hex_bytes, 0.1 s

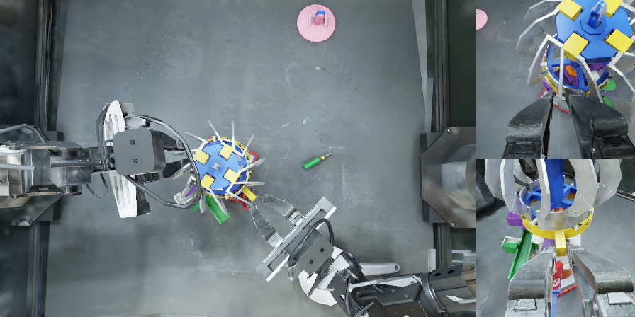R 25 547 -33, -70 27 66, 69 2 72, 10. L -84 506 34, 72 68 12, 17 0 -99, 9. Camera 721, 0 100 6, 100 0 0

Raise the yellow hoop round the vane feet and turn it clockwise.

8007FB803803810801FFF800800800800800800DD0
